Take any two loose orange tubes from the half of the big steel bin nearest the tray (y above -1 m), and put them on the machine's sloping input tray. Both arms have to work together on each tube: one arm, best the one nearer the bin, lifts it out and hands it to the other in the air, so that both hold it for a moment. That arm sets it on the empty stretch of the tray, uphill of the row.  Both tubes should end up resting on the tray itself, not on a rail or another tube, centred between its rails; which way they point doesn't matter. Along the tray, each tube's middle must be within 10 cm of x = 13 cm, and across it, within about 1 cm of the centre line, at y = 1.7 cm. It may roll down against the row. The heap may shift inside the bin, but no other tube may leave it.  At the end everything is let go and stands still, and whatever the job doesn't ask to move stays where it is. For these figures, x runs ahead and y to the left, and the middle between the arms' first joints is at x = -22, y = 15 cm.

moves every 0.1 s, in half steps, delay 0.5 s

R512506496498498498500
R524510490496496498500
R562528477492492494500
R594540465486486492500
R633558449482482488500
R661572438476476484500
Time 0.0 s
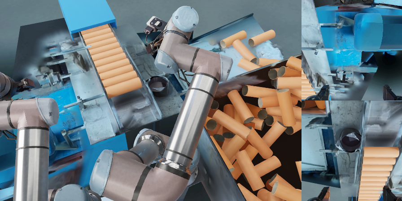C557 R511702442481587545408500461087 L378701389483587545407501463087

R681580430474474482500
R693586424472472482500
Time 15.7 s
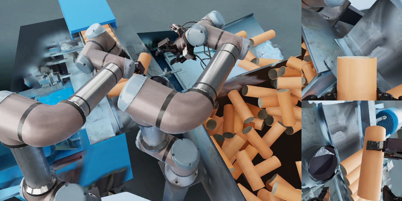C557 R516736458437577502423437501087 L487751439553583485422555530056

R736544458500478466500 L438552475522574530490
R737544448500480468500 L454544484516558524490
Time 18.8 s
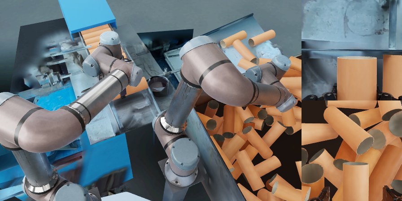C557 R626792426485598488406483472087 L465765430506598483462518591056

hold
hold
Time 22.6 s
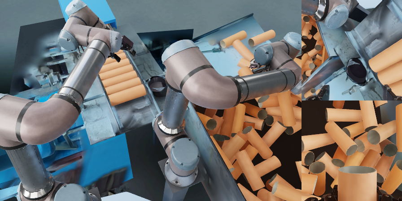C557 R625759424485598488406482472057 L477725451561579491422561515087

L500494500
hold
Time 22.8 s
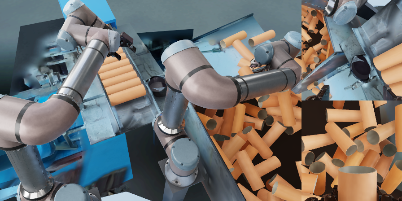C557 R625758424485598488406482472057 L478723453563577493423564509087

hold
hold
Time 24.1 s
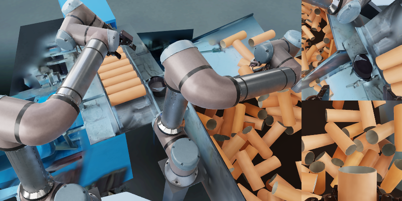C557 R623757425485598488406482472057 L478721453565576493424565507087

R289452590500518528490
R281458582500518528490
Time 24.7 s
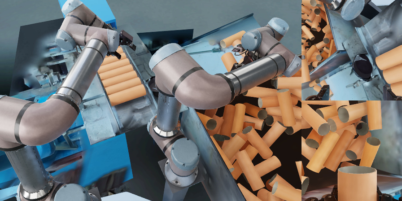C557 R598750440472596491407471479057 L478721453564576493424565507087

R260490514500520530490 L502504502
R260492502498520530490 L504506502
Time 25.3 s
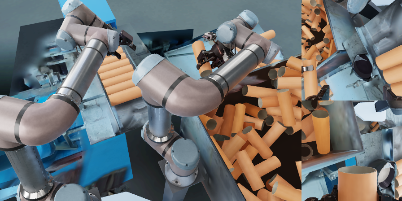C557 R557745451455589495411455490057 L478721453564576493424565507087

R283498438500518530490 L534542502
R299498432500516528490 L534542502
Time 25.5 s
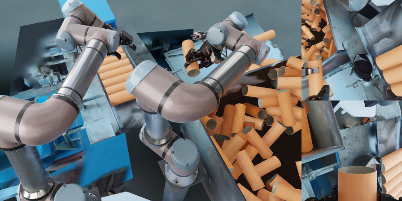C557 R543744452449586497414449493057 L478721453564576493424565507087

R341500442500514522490 L528534502
R376500453500510518490 L522528500
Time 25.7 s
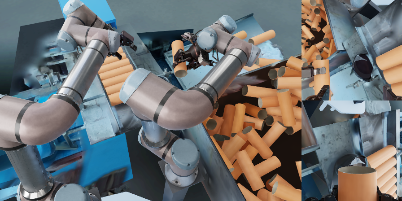C557 R528744451444583499417444497057 L479722453565576493424565507087

R420500467500508512490 L514518500
R452500480500504508490 L508512500
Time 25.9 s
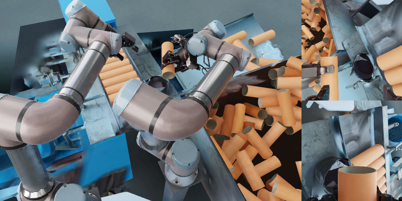C557 R514744448439579502421439501057 L481725453565576493424565507087

R474500490 L504506500
R488500494
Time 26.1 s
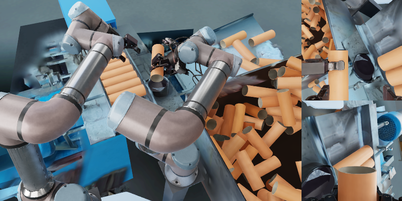C557 R502744444434575504425434503057 L483727453565576493424565507087

R494500498
hold
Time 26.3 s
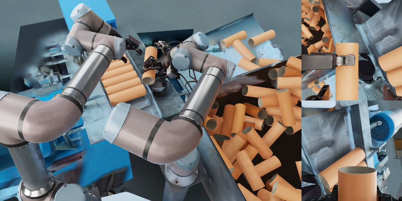C557 R494743441431573506428431505057 L484729453565576493424565507087

hold
hold
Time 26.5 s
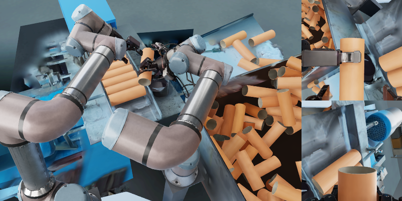C557 R490743439430571506429430506057 L485730453565576493424565507087

hold
hold
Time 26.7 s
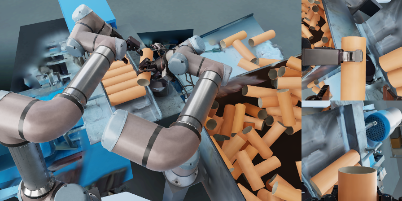C557 R490743439430571506429429506057 L485730453565576493424565507087

L510508500
L518518498
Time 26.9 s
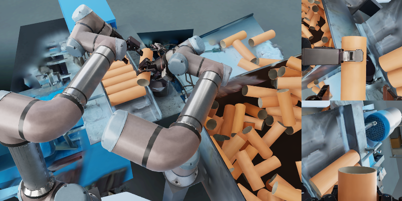C557 R489743439429571506430429506057 L485730453564576493424565507087

L538536496502500500500
L554554495
L562564495
L564570495
L558564495
L550558497
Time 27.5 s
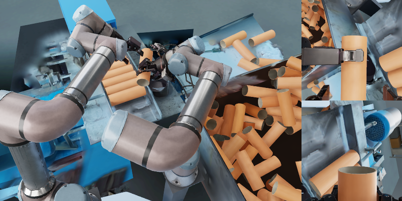C557 R489743439429571506430429506057 L486731453564576493424565507087

L534540496500500500460
L522526498500500500460
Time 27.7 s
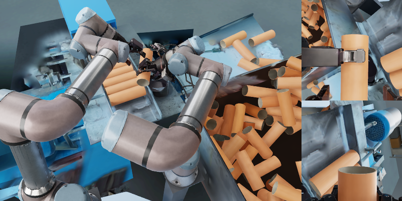C557 R489743439429571506430429506057 L489734453564576494424565507087

L512514498500500500460
L506506498
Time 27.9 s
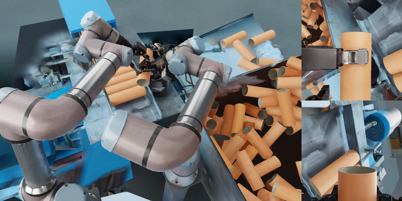C557 R489743439429571506430429506057 L493738453564576494424565507087

L502504500500500500460
L502502500500500500460
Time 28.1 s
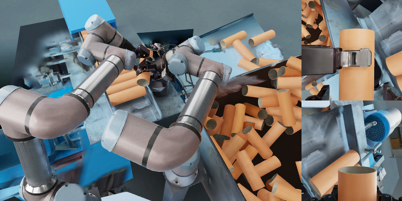C557 R489744439429571506430429506057 L496741452564576494424565508087

L500500500500500500460
L500500500500500500460
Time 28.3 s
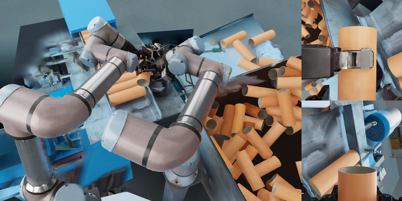C557 R489744439429571506430429506057 L498743452564576494424565508083

L500500500500500500460
hold
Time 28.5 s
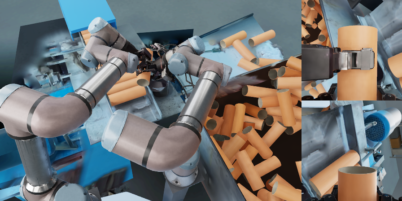C557 R489744439429571506430429506057 L498744452564576494424565508060

hold
hold
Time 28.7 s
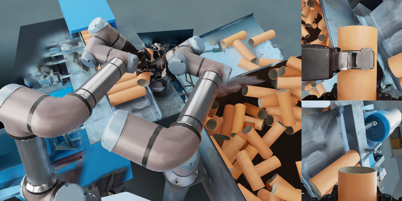C557 R489744439430571506430429506057 L498744452564576494424565508056

hold
hold
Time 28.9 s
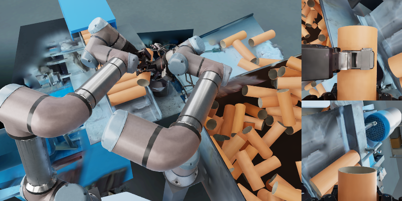C557 R489744439430571506430429506057 L498744452564576494424565508056

hold
R500498500500500500530
R500498500500500500530
R500498500500500500530
R500498500500500500530
R510488498500500500530
R522476496500500500515
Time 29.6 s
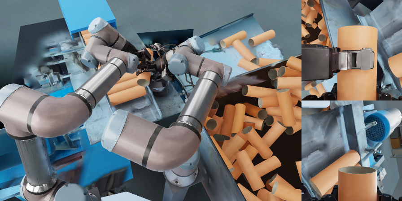C557 R489744439430571506430429506057 L498744452564576494424565508056

R556446495 L488508498500502502490
R584420491500500496500 L478518496502504502490
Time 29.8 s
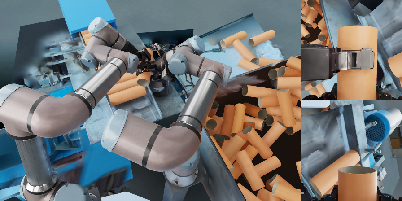C557 R489744439430571506430429506057 L498744452565576494424565508056

R620420489496500470500 L468526472508524510490
R648430485495500444500 L461532450514542518490
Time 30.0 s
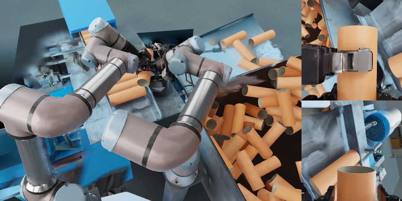C557 R489743439430571506430429506080 L498744452564576494424565507056

R662454486493500418500 L457532420520564528490
R668474486491500398500 L455532398524582534490
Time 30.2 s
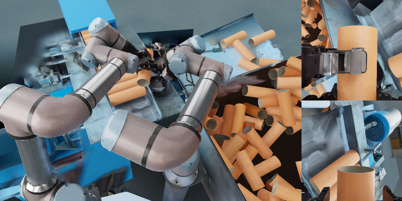C557 R490742439430571506430429506087 L498744452564576494424565508056

R664488488491502392500 L453532384528592540490
R656494490491502392500 L451532376530600542490
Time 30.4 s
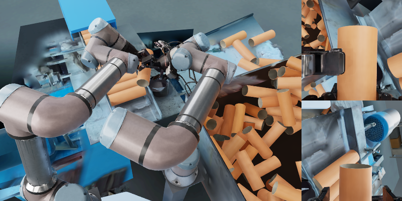C557 R495738438430571506429430506087 L497745452564577494424564508056

R626496493493502410500 L449536379530602542490
R600494497495502430500 L447538383530602542490
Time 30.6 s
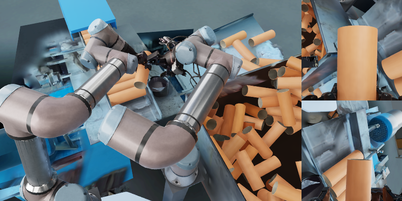C557 R503734438437577505423437507087 L495747450561579491423561515056

R564494501498502454500 L449546403528596540490
R538496500498502472500 L451550422526590538490
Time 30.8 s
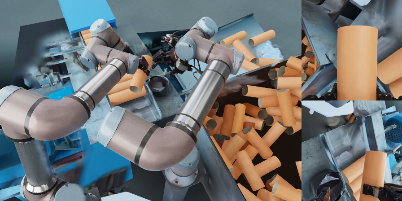C557 R513732436454589503412454507087 L493749444553583486422555530056

R520498502500500486500 L459546446522574530490
R510500502500500492500 L466540466518558524490
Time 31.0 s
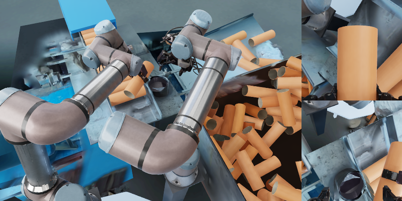C557 R523732435475597501404475508087 L490752437542589482426546549056

R504500502 L476526480512538516490
L486516490506522510490
